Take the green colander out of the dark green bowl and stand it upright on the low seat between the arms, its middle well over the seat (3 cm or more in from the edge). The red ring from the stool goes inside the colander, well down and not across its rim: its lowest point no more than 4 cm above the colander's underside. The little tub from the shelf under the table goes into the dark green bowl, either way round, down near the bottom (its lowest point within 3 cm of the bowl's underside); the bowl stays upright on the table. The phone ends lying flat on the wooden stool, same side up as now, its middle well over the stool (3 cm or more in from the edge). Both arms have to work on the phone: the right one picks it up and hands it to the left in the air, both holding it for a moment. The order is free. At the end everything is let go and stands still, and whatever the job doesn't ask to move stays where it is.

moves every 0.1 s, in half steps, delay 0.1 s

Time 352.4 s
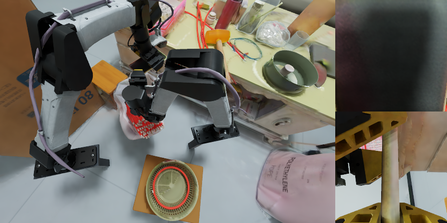C566 R486616349496504600503600497013 L497619364516598511569497428093

L499494502
hold
hold
hold
L500500500500498500469
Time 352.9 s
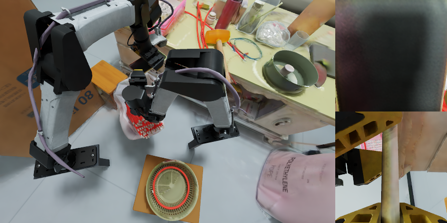C566 R486616349496504600503600497013 L498619364517598512569497428093

L500500500500498500469
L499500502500498500484
L500500500500500500485
L500500500500500500484
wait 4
R500500500500500500532
R500500500500500500532
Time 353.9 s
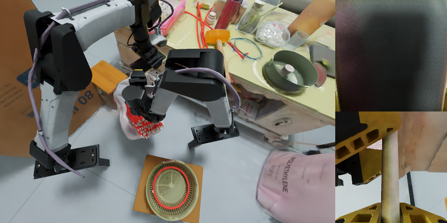C566 R486616349496503600503600497021 L497618364516598512569497428079

R500502500500500500523
R503508499
R503510499
R503510499
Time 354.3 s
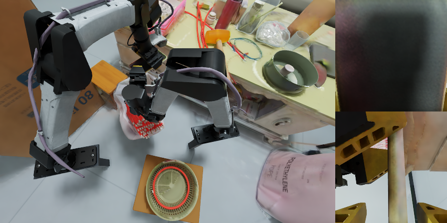C566 R486615349496503600501600497044 L497618364516598512569497428079

R503510499
R521508486497500496500 L481500515
R537508472496500495500 L463500533
R552506459 L442500549501496498490
R558496453495502504500 L420504569501490498490
R554498460495504504500 L408520561498474499490
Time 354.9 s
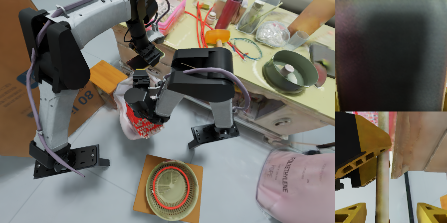C566 R491616344494506600508600494044 L491615369516598514571498430079

R549494466497504510500 L415532549497464501490
R535496480500506513500 L425540533496456500490
R524500488502506510500 L424536522495450502490
R519502494502504505500 L418522524497446501490
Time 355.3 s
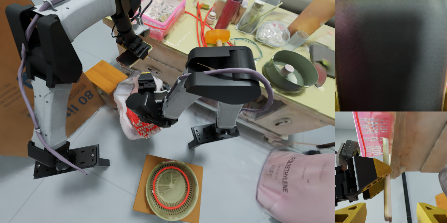C566 R495615341494508600504600493044 L479620375514598515582497444079

R516504495 L413506525502442501490
R516506495 L411494529504440502490
R516506495 L412490527505440503490
R513504496 L414494528506440501490
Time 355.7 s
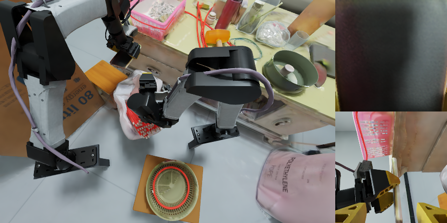C566 R496615340495507600503600493044 L467623379508598517595498468079

R508502497 L412500527505440503490
R503500499 L408506527504440502490
L408512527504438502490
L405526528504438502490
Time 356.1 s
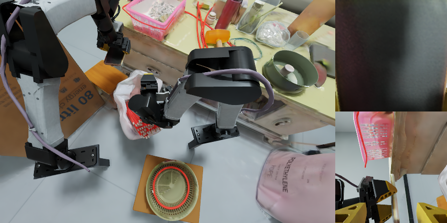C566 R497616340496507600503600493044 L454623383502598521600499495079

L403540527501438503490
L400570525498440504490
L397598526495440504490
L405640519491450504490
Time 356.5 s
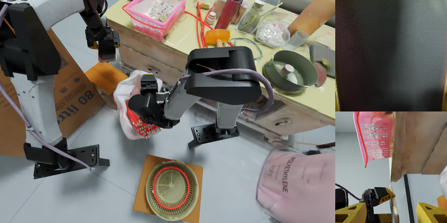C566 R497616340496507600503600493044 L443624389497596526598497520079

L413670507487458504490
L431684499487472504490
L443682493487482504490
L451676491487490504490
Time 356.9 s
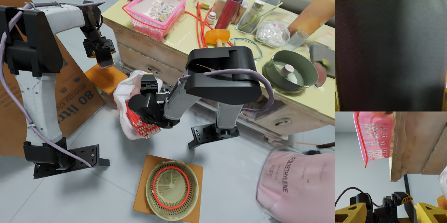C566 R497616340496507600503600493044 L431646394492596526592497538079

L454672488487494504490
L459658484487494504490
L463646479487496504490
L473624477489498503490
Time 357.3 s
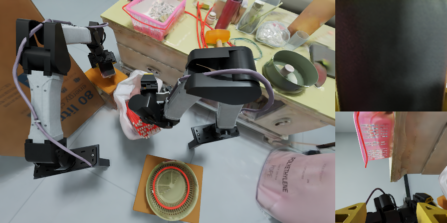C566 R497616340496507600503600493044 L428664395492597524592498540079

L477606479491498504490
L479588480491498504490
L480584478489498503490
L480576481491498504490
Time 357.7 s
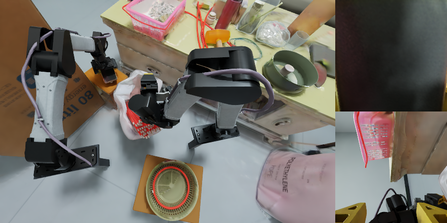C566 R497616340496507600503600493044 L427675394491597523591498540079

L480566486494498504490
L481548493
L480538494
L480536494
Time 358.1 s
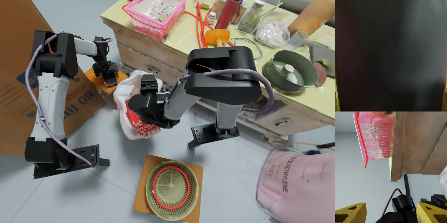C566 R497616340496507600503600493044 L427680393491597521591499540079

L480536494
L480536494
L481536493
L483532489495500504490
L488518494
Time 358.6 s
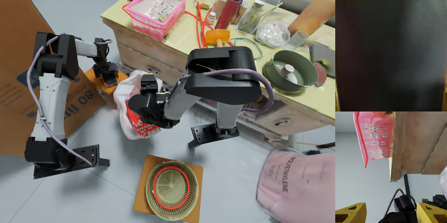C566 R497616340496507600503600493044 L426684392491598520591500541079

L494504499
hold
hold
hold
L498502499500500500514
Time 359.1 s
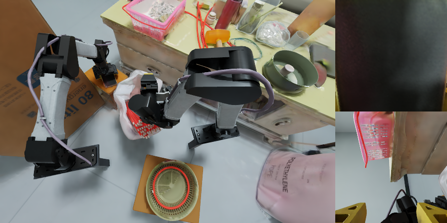C566 R497616340496507600503600493044 L425684392490597520591501540079

L498502499500498500514
L499502497498498499511
L501504494
L505504496
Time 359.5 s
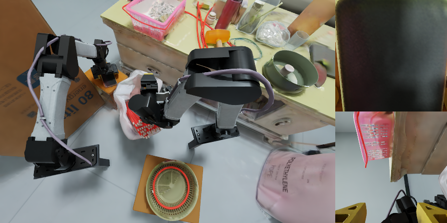C566 R497616340496507600503600493044 L424684393489597521591501541091

L505504494
L505488494
L505472494
L506440496
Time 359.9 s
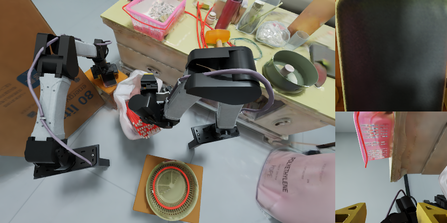C566 R497616340496507600503600493044 L424684391489598519591502541091

L509408500
L516372504507500499500
L521346506512500499500
L525350508513500497500
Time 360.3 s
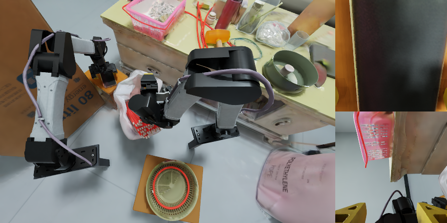C566 R497616340496507600503600493044 L424674389489598515591504541091

L525368504510500498500
L521414497507500499500
L521448497
L520468497
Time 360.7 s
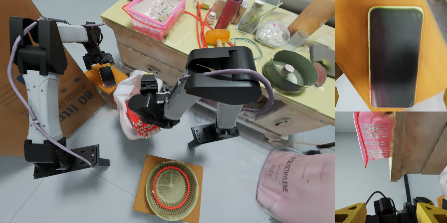C566 R497616340496507600503600493044 L424661390489598518591502542091

L520470497
L519470498
L519470498
L516468504
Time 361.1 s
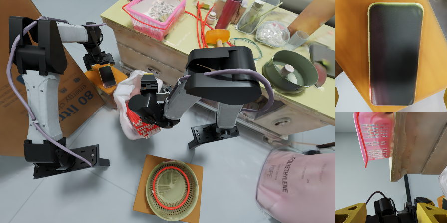C566 R497616340496507600503600493044 L426661389489598518591502541091

L509472505
L501484503
hold
L497508496
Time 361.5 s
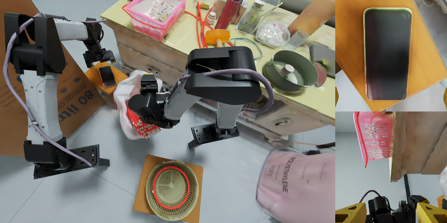C566 R497616340496507600503600493044 L427656390490597521591501541091

L497508496
L497506496
L497506496
L498506499
L498504499
hold
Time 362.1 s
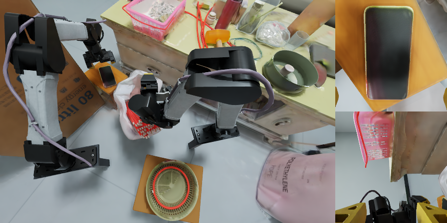C566 R497616340495507600503600493044 L427657390489597520591501541091

hold
hold
hold
hold
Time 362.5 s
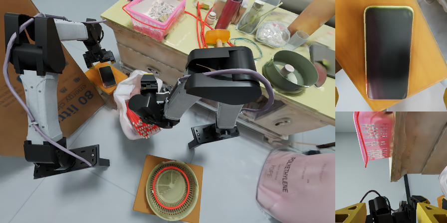C566 R497616340495507600503600493044 L427657390489597520591501541091

hold
hold
hold
hold
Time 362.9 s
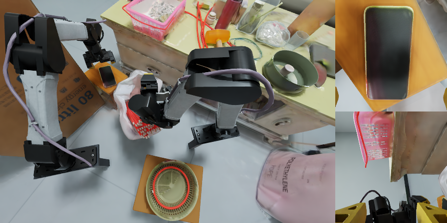C566 R497616340495507600503600493044 L427657390489597520591501541091

hold
hold
hold
hold
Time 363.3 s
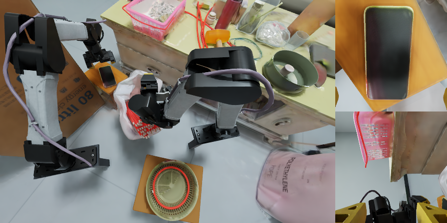C566 R497616340495507600503600493044 L427657390489597520591501541091

done
